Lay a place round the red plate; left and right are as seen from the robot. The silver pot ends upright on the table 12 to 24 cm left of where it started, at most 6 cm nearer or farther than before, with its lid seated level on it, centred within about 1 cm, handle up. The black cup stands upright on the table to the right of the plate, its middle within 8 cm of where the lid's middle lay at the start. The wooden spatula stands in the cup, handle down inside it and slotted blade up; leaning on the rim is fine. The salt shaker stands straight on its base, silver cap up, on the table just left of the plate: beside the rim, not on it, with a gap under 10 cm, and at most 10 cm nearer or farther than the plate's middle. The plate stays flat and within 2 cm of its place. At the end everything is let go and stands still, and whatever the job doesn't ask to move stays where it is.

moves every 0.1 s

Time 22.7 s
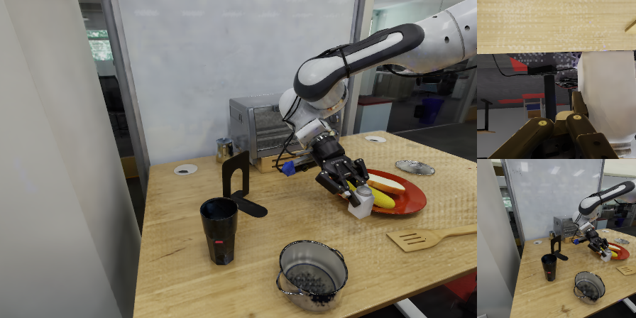C524 R569578361538553424591494542034e634492359

R499529508491491505490
R497538508495495503490
R496541508498497502490
R497540508
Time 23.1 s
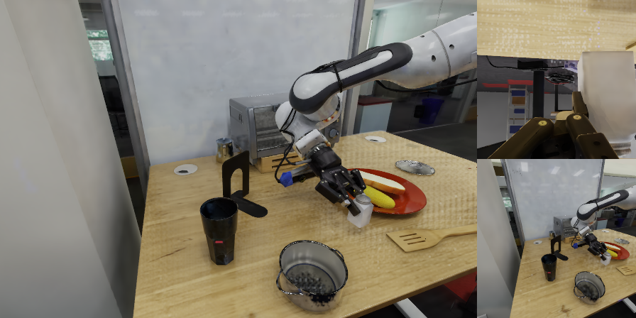C524 R570585361541549423588500547034e632498362

R497532509
R496524509e494520505
R495519510e495516504
R494515510
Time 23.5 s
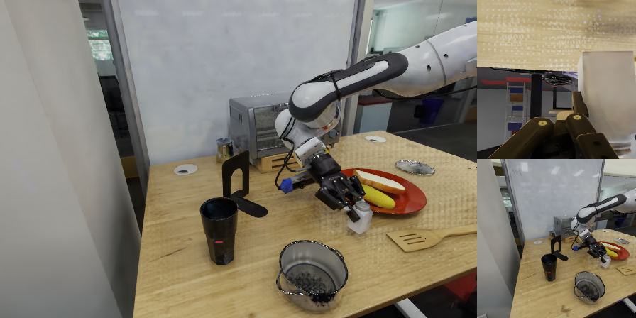C524 R570589361542548423588500548034e631502363

R494514509
R495515508
R495514505
R496511503
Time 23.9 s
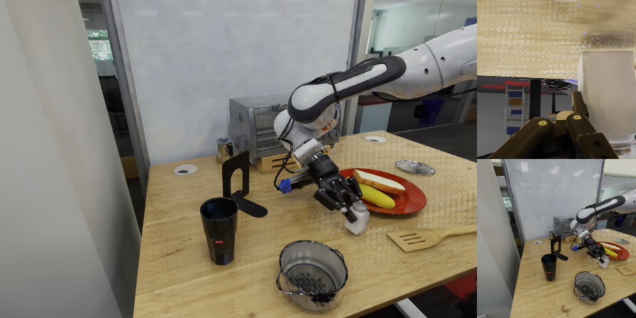C524 R570591362542549424588500548034e631503363

R496508502500501500524
R497506503501501500524
R497505503501500500524
R498504502501500500516
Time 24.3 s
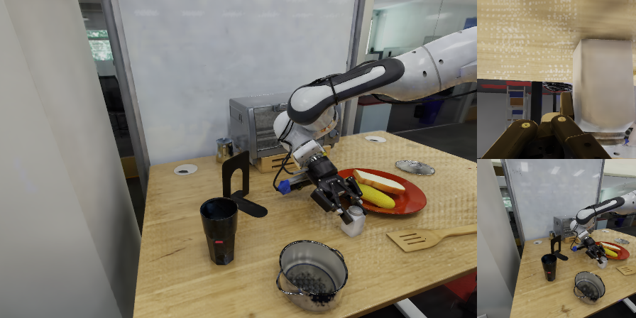C524 R569592363541550424588500548055e631505363

R498503501501500500507
R499503500
R500491500
R501479500
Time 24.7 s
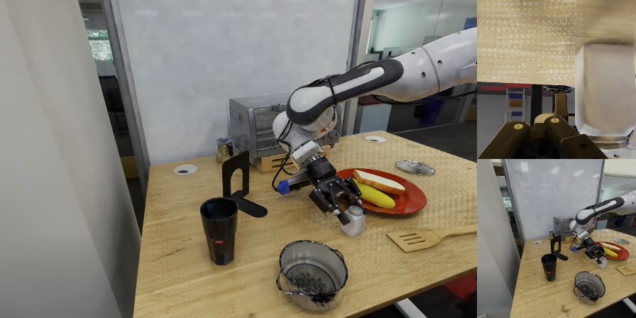C524 R568592363541550424588500548058e631504363

R501458500503500502500e515475495
R503438499507500503500e524457490
R507430500514501505508
R513432498520500506508
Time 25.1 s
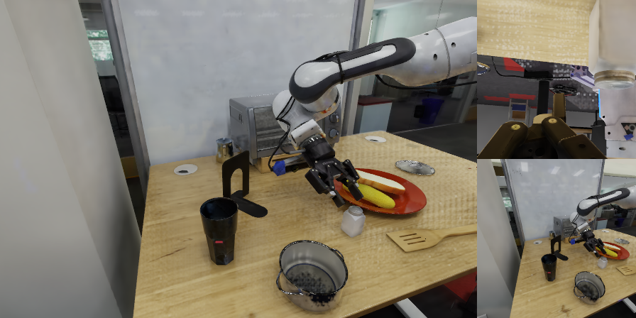C524 R564578365536558427588505547064e635498362

R516439495524500508510
R518447492526500508505
R520453491527500507510
R521457491528501507505
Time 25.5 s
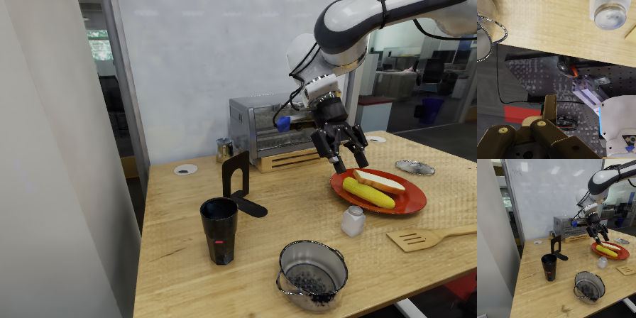C524 R563559366526577442588506548074e647478353

R521459491528501507509
R521461492528501507505
R521464493527501506509e537445428
R520469494525501506505e538458435
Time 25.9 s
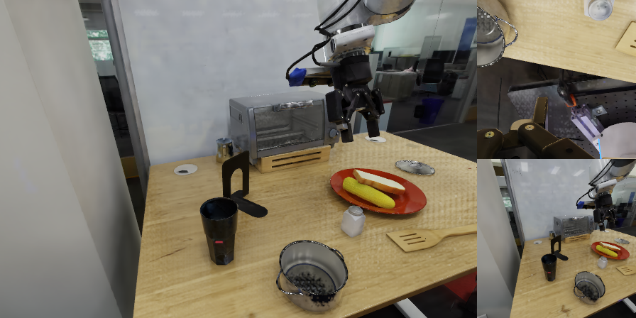C524 R564542366514593465587505548085e659463337

R518479495521501504505
R515488497517502503500
R511500497511503500500
R509508497506503499500
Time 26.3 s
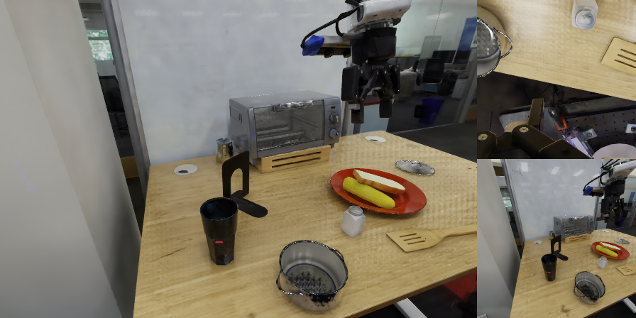C524 R567534365509598480587502550088e667457327

R507512497503503498500
R506512497501503498500
R505510497501503498500
R505509497501504498500
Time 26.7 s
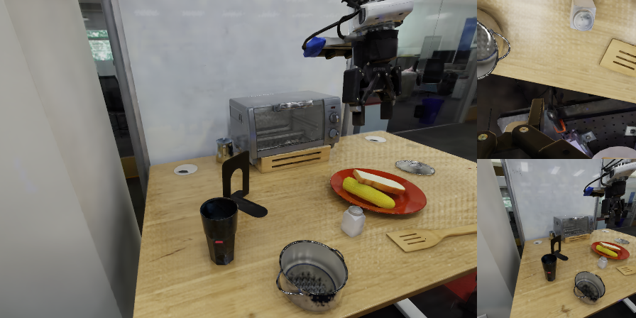C524 R567535365509598481587502550088e668457326

R505508498501503498500
R503505498
R502502500
hold
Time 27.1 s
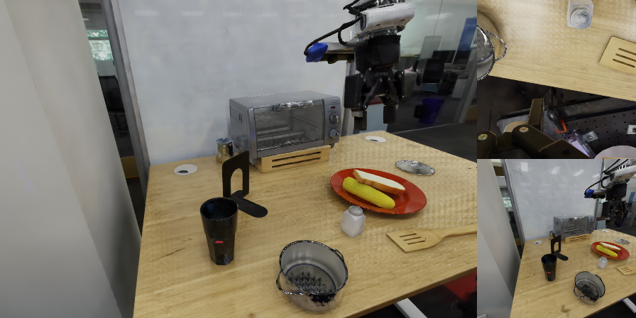C524 R568537364509598481588501548088e669457325

hold
hold
hold
hold
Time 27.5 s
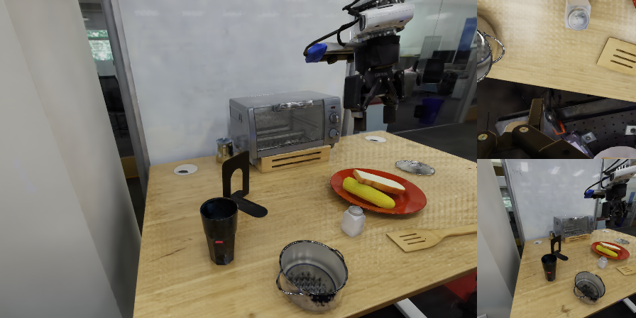C524 R568537365510598482588499548088e668456325

R499500501e499500501
R499503503498503500500e499501503
R500509507497507500500e497502505
R501516512495511500500e495503508
R501523516493515500500e492505512
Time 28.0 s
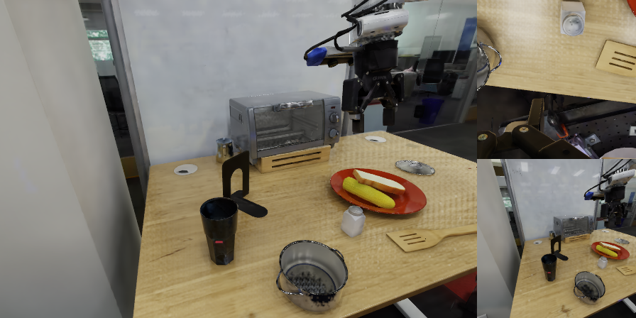C524 R569540368509598481591499542088e668457325

R500529519492519499500e490506515
R501534522491523499500e487507517
R503537526491526498500e485507518
R506540530491530496500e483507518
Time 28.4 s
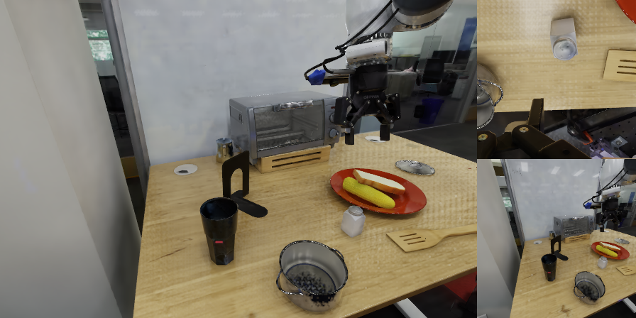C524 R572551375505596473598500519088e666459329

R511543534491533495500e481508518
R516545538492535494500e480508518
R522546542493537493500e479507516
R529547545494539491500e479507515
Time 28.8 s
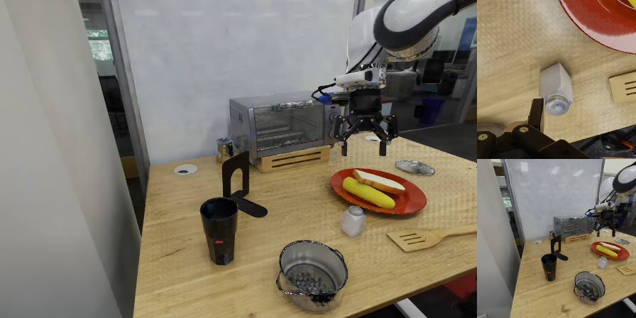C524 R579565389498594466598496483088e663461334

R536546547496541490500e479506513
R542544548497541489500e479505511
R549540549499542488500e480504510
R556536549500542488500e480503508
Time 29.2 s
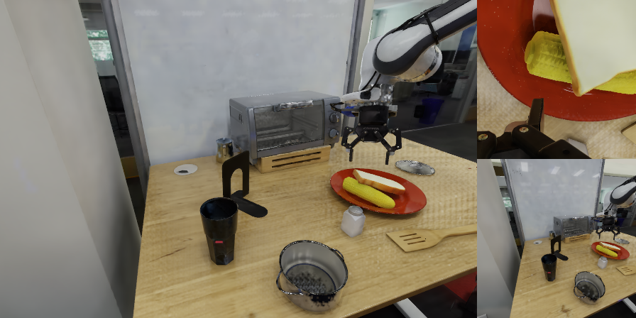C524 R595579406492594468581487442088e659463338

R561531548501542487500e481503506
R566525546502541488500e482502505
R568520544503540488500e484502504
R570514540504539489500e486501503
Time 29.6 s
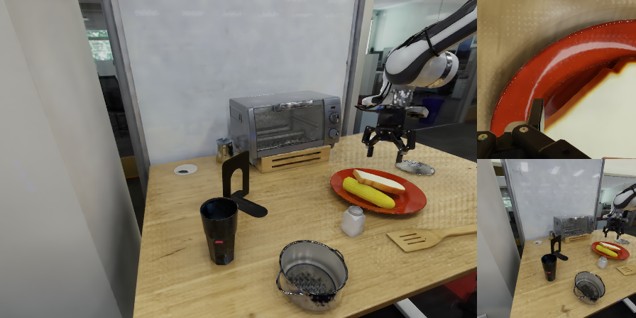C524 R618584425491597478547485413088e656463338

R569509536505537489500e487501503
R567505532505535490500e488501502
R563502527505532491500e489501502
R558500523505530493500e490501502
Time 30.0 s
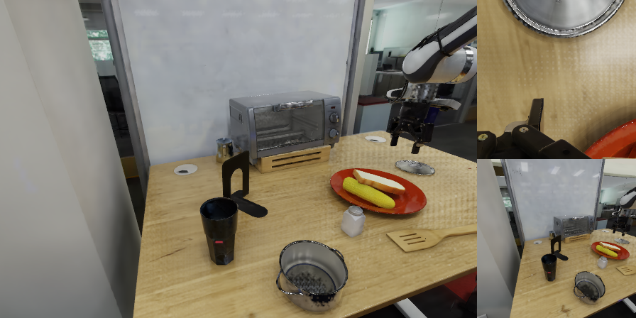C524 R643581439495600492512492401088e654462338

R552500518504526494500e491501503
R544501513503523495500e491502503
R534503508502519496500e492502504
R523507503501514497500e493503504
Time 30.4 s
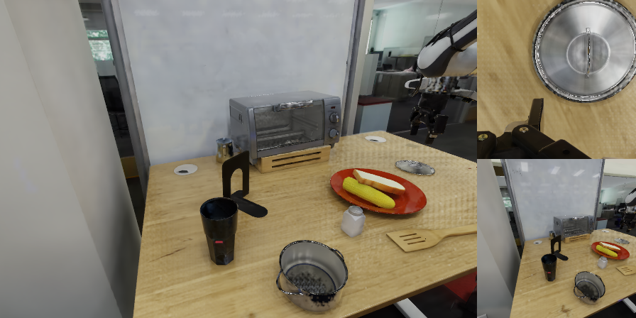C524 R660575447499600502488501401088e653461337

R511511498499510498500e493503505
R500516493497506500500e494504506
R494519490495503500500
R491521489495501500500
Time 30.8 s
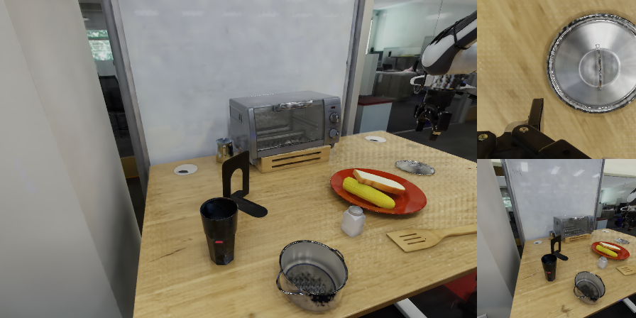C524 R663573448500600504482504402088e653461336

R491521489495501500500
R491521489495501500500
R492521489495501500500
R493521489495500501500
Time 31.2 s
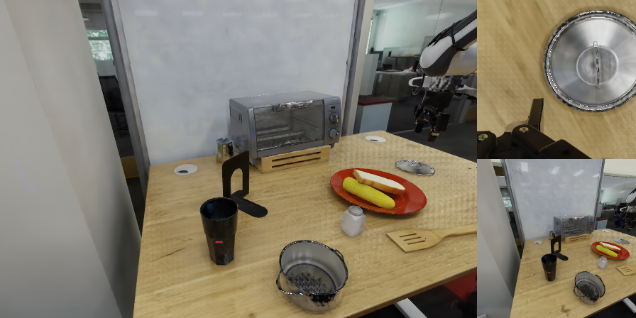C524 R662575448501600503482503402088e652461337

R495517491496500501500
R499511494497500500500
R501504497
R501499499
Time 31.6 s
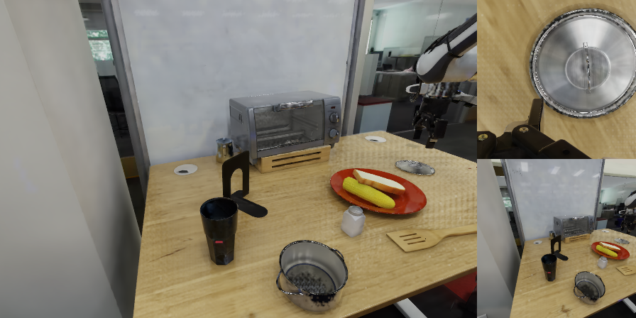C524 R661580446500600500482500402088e652462338

R500496500
R500496500
R500496500
R500496500
R500496500
R500497500
R500498500
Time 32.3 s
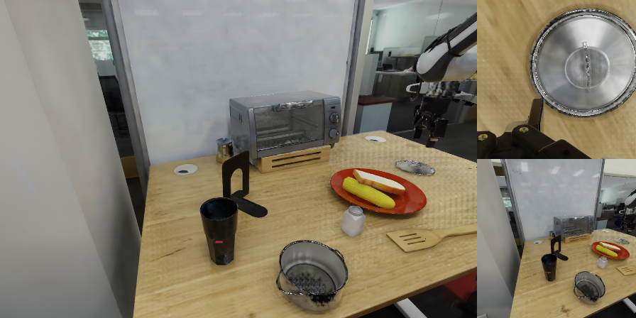C524 R661579446500600500482500402088e652462338

hold
hold
hold
hold
R501510501500497500460
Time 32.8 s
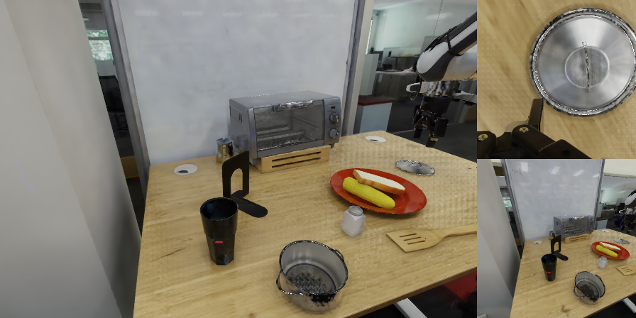C524 R661579446500600500482500402086e652462338

R501519501500495500460
R501531502500492500460
R502542504500490500460
R502546505501491500465
